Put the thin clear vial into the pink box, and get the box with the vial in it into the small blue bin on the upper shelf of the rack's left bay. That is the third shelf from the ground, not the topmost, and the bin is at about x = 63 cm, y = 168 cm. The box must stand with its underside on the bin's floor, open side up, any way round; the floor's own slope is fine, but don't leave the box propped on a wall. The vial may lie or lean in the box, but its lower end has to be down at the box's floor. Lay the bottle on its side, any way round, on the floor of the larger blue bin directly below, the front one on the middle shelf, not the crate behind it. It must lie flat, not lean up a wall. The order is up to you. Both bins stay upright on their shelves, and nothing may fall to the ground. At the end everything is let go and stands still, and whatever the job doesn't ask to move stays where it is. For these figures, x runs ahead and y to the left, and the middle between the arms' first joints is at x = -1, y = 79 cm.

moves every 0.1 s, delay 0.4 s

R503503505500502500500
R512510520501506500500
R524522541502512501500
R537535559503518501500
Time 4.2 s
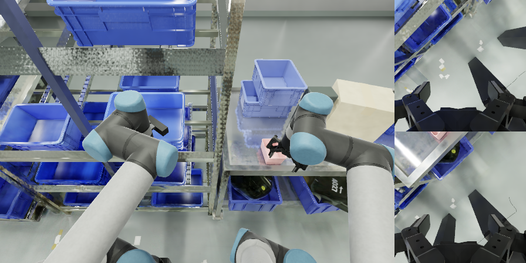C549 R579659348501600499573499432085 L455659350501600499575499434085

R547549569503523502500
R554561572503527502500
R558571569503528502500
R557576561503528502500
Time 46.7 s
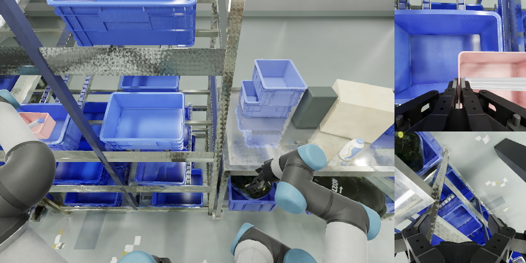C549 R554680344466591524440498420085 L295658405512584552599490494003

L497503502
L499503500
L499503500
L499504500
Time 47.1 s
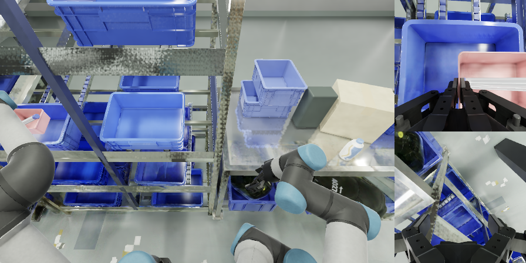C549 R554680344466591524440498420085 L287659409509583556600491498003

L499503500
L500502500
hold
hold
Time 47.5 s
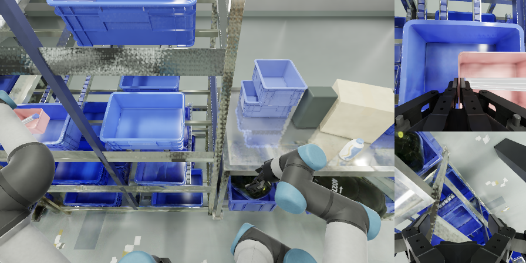C549 R554680344466591524440498420085 L287659409509583556600490498003

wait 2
R504499502501499499500
R513497508501498496500
R528494518502496492500
R544491529502494488500
R559490539502492484500
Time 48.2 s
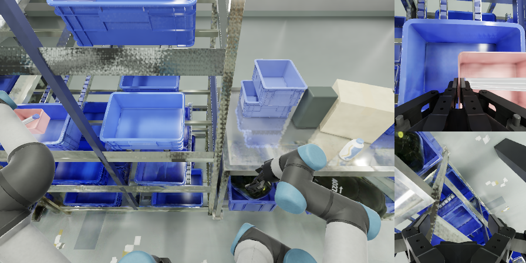C549 R554680344466591524440499420085 L287659409509583556600490498003

R573489548502490480500
R586490555501489477500
R598492561500488475500
R608496564499488473500
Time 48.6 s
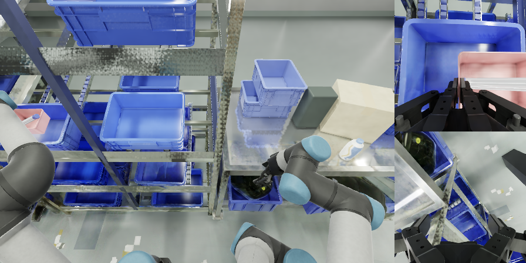C549 R568678353477594524446508416085 L287659409509583556600490498003

R615500566497488472500
R620505565495489472500
R622511563493490472500
R621518558492491472500
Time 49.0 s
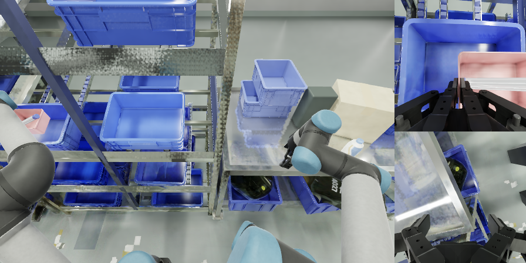C549 R602675374503597523464522409085 L287659409509583555600490498003

R616524551491492473500
R609528543489494475500
R600532534488495477500
R589533526488497479500
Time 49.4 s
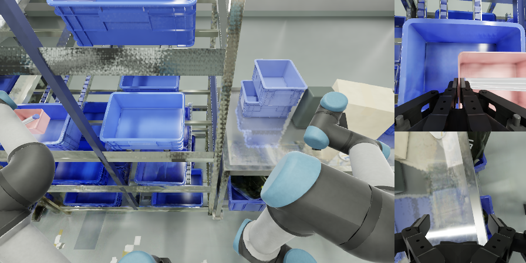C549 R645678397534592518485524404085 L287659409509583555600490498003

R576534518489498482500
R563532512490499485500
R550528507492500488500
R536522503494500491500
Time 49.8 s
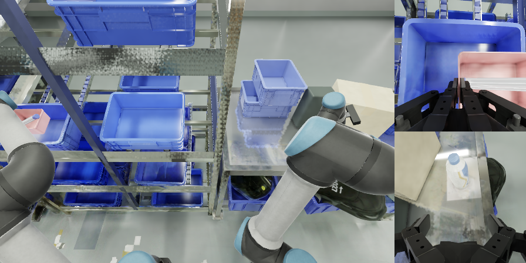C549 R682689410559580509498512401085 L287659409509583555600490498003

R522514501496500494500
R510506499498500498500
R504502498
R502500498
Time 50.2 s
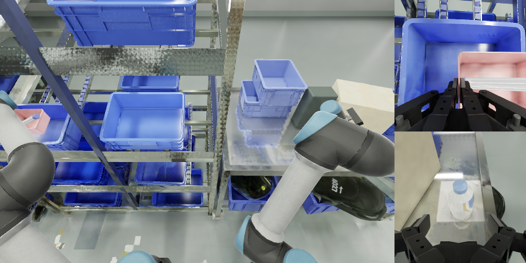C549 R701699414572570501500502400085 L287659409509583555600490498003

R502499498
R502500498
R502500498
hold
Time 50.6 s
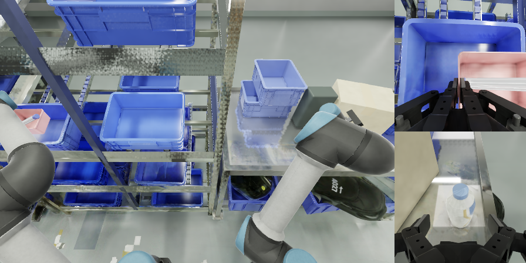C549 R703701414573569501500500400085 L287659409509583555600490498003

hold
hold
hold
R500503500 L500503505
R500506500 L500506510
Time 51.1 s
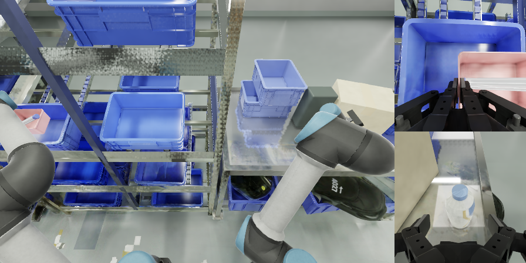C549 R704701414573568500500500400085 L287659409509583555600490498003

R500508500 L500508514
R501509499 L500509514
R503510499 L500510514
R504511499 L500511514
R504510500 L499512513
R505509500 L499513512
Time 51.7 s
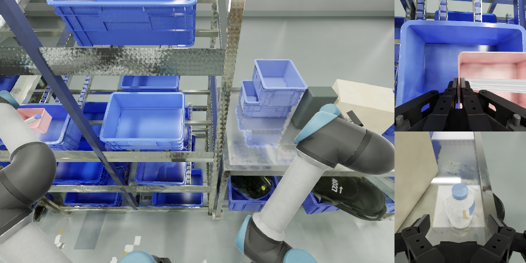C549 R704702414573568500500501400085 L287661413509583556600490498003

R506507500 L499513511
R507507501 L499514511
R507507501 L499515510
R506507501 L499516509
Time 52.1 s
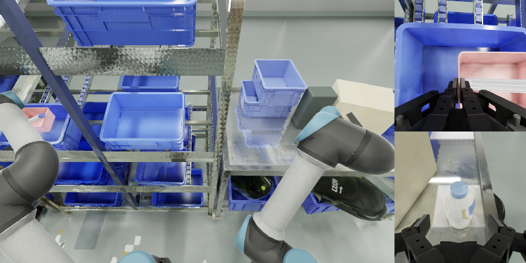C549 R706705413573568500500500400085 L288665417509583556600490498003

R506507501 L499516509
R506507501 L499518509
R507507501 L499518509
R507507501 L499518508
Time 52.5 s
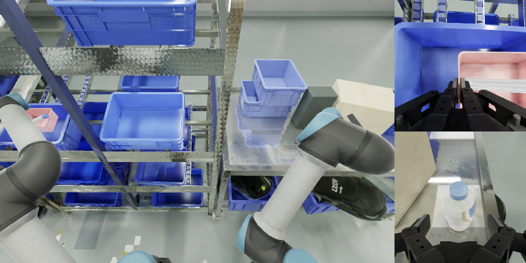C549 R708708413573568500500500400085 L288669420509583556600491498003

R507507502 L499518507
R506507501 L499518507
R506507501 L500519506
R507507501 L500520506
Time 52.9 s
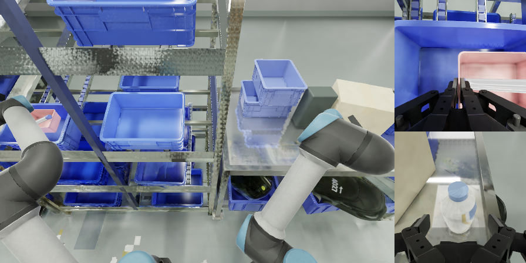C549 R710710413573568500500500400085 L288673423509583556600491498003

R507506501 L500520505
R507506501 L499520505
R507507501 L500521504
R507507502 L500520504
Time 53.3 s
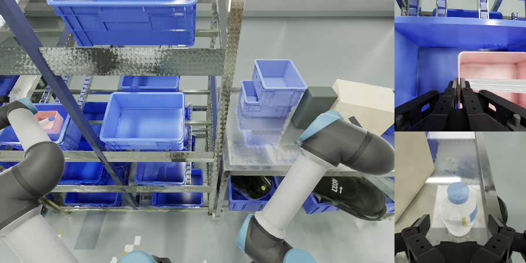C549 R712712413573568500500500400085 L288678425509582556600491498003

R506507501 L500521504
R506507501 L500521504
R506507501 L500521504
R507506501 L500520504
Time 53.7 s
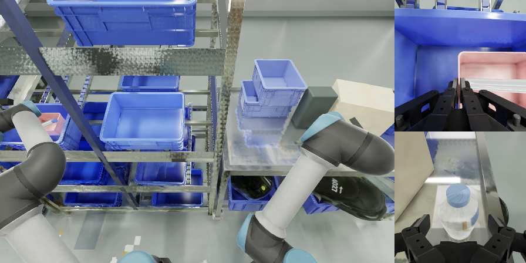C549 R714714413573568500500500400085 L288683427509582556600491498003

R506506501 L500519504
R506506501 L500518504
R504506501 L500516503
R504505501 L500515502
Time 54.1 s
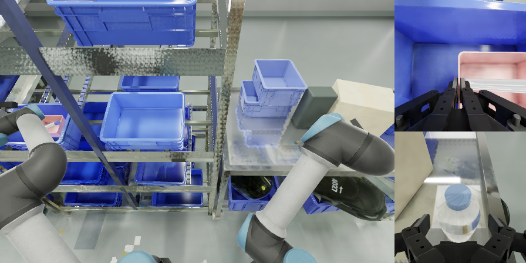C549 R716716413573568500500500400085 L287689428509582556600491498003

R504504501 L500514502
R504504501 L500514502
R503504501 L500513503
R503504501 L500512502
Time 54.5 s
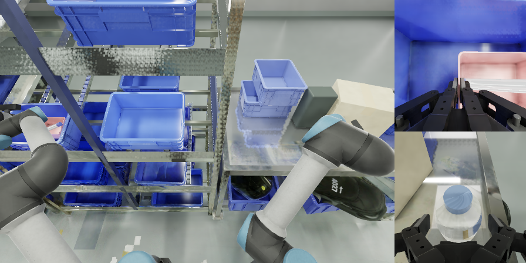C549 R718717413573568500500500400085 L287693429509582556600491498003

R503503501 L500512502
R503503501 L500510501
R502503501 L500510502
R502503501 L500509501
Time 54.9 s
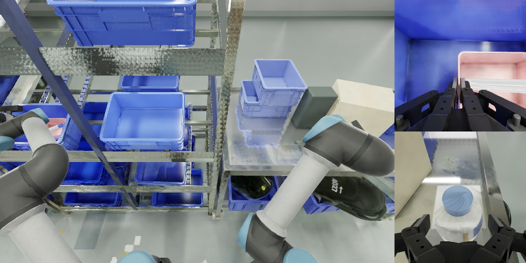C549 R719718413573568500500500400085 L287695430509583556600491498003

R502503501 L500509502
R502503501 L500508501
R502502501 L500508501
R502502501 L500507501
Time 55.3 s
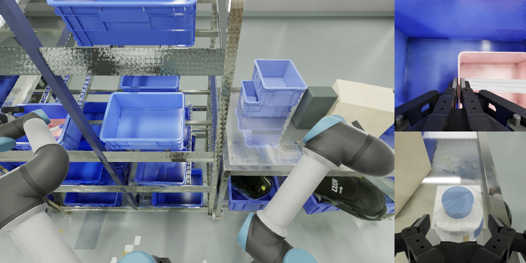C549 R720719413573568500500500400085 L287697430509583556600491498003

R502502501 L500508501
R501503501 L500508501
R501503501 L500508501
R502502501 L500508501
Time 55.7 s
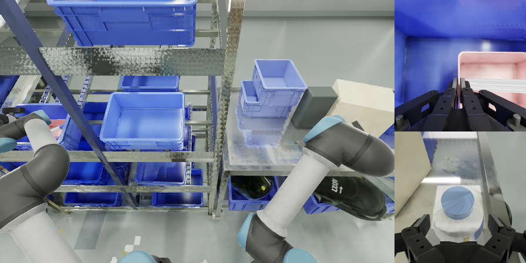C549 R720719413573568500500500400085 L287698430509583556600491498003

R502502501 L500508501
R502502501 L500508501
R501503501 L500508501
R501503501 L500508501
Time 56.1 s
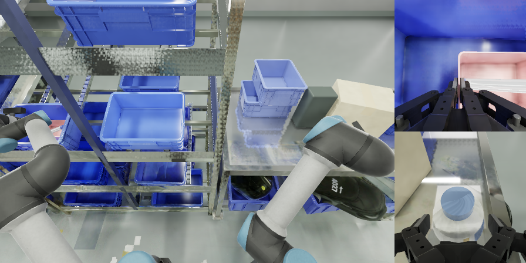C549 R721720413573568500500500400085 L288699431509583556600491498003

R501503501 L500508501
R501502501 L500507501
L500506501
L500505500
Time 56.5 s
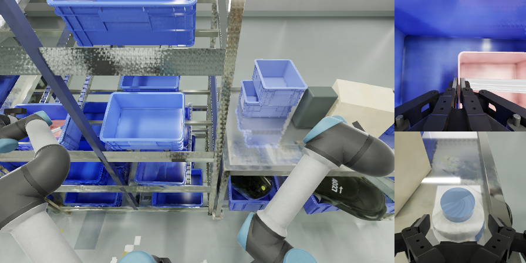C549 R721720413573568500500500400085 L287700431509582556600491498003

L500505500
L500505500
L500503500
hold
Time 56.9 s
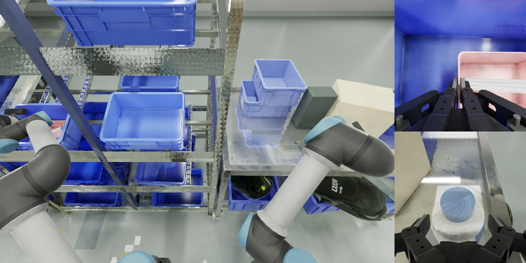C549 R721720413573568500500500400085 L288701431509583556600491498003

hold
hold
R500500500500500500460 L500500500500500500532
R500500500500500500460 L500500500500500500532
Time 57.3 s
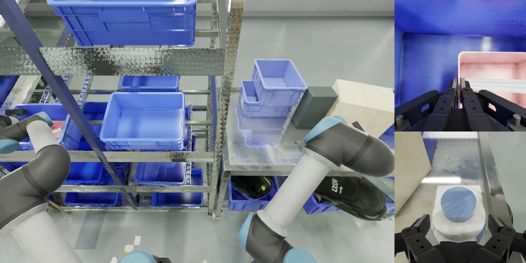C549 R721721414573569500500500400085 L288702431509583555600490498003

R500500500500500500460 L500500500500500500532
R500500500500500500460 L500499500500500500520
R500500500499500500460 L500494498500500500507
R500500500499500500460 L500489496
R500500500500500500460 L500484495
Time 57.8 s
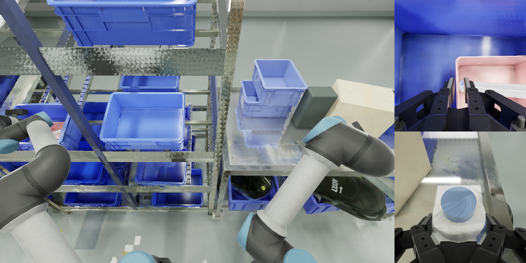C549 R721721414573568500500500400068 L288702431509583555600490498028

L499483494
R499498500 L499482493
R500495499 L498481493
R500493499 L499479493
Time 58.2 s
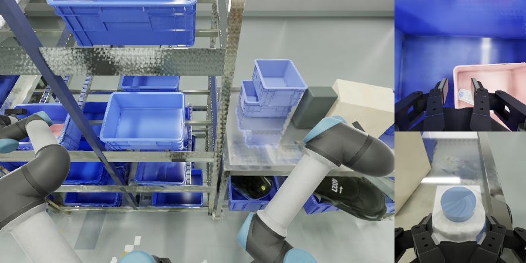C549 R722721413573568500500500400068 L288700430509583555600490498035

R500492500 L498480492
R500491500 L499480491
R500490500 L498481491
R500488500 L499480491
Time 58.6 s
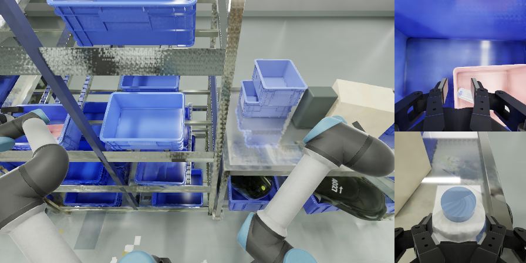C549 R722720413573569500500500400068 L287695429509583555599490498035

R500488500 L498480490
R500489500 L498480490
R500489500 L498481491
R500491500 L499486494
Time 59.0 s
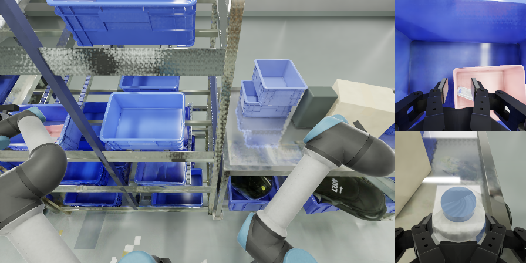C549 R722718413573569500500500400068 L287690426509583555599490498035

R500491500 L499485494
R500491500 L499485494
R500491500 L499485493
R500491500 L499486494
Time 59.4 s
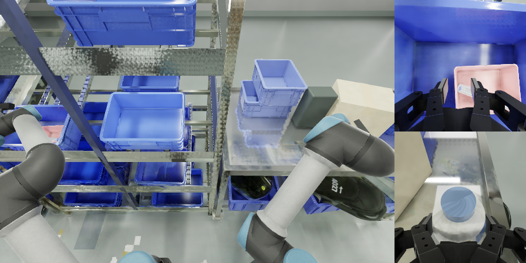C549 R721716413573569500500500400068 L287686424509583555599490498035

R500491500 L499486494
R500491500 L499486494
R500491500 L499487494
R500492501 L499487495
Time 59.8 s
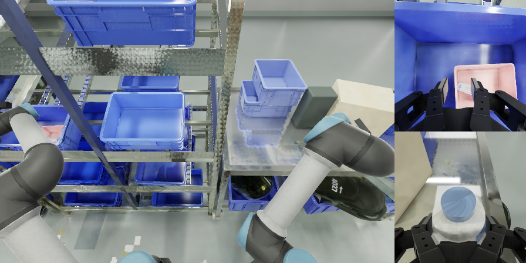C549 R721715413573569500500500400068 L287683422509583555599490498035

R500492501 L499488495
R500492500 L499488496
R500492500 L499489496
R500492501 L499489496
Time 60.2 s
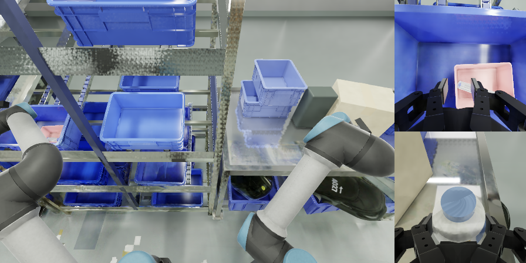C549 R721714413573569500500500400068 L286681421509583555599490498035

R500493501 L500490496
R500493500 L500491496
R500493500 L500491497
R500493501 L499491497
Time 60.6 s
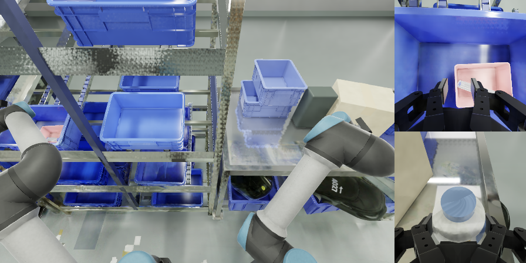C549 R721714413573569500500500400068 L286679420509583555599490498035

R500494501 L499491497
R500496500 L499491496
R500497500 L499491496
R500498500 L500490497
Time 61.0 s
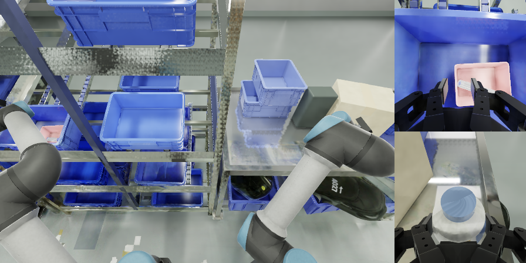C549 R721712413573569500500500400068 L286678419509583555599490498035

R500498500 L500491497
R500498500 L500491497
R500498500 L499491497
L500491497
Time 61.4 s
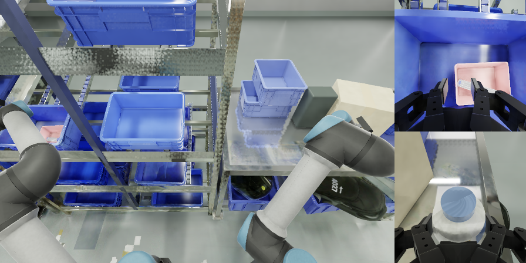C549 R722712413573569500500500400068 L286677419509583555599490498035

R500498500 L500493497
L500495498
L499496498
L500497499
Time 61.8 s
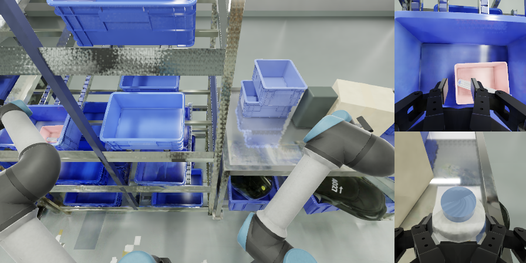C549 R722711413573568500500500400068 L286676418509583555599490498035

L500497499
L500497499
hold
hold
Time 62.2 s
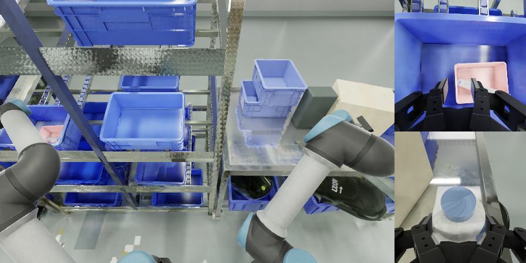C549 R721711413573569500500500400068 L286675418509583555600490498035

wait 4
R496498502
R483490508501497502490
R463480517501494506490
R441469523502490510490
R419461526503488513490
R398455523504486515490
